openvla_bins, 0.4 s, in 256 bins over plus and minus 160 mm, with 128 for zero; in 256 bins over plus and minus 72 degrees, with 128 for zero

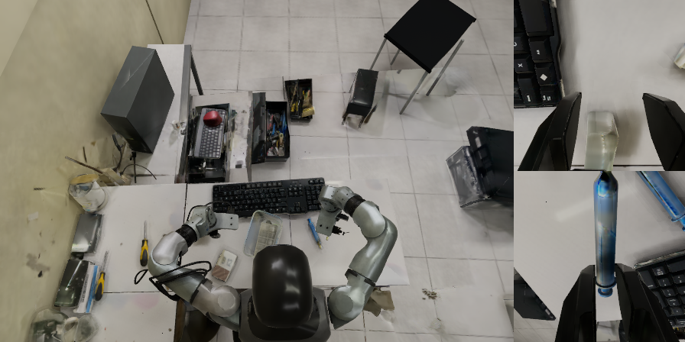R 261 158 1004, 29 50 82, -84 -27 47, 13. L -135 202 1044, 16 41 90, -2 91 -41, 47. Camera 1096, -2 -40 -91

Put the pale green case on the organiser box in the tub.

128 128 128 128 128 128 0 70 125 127 128 119 139 143
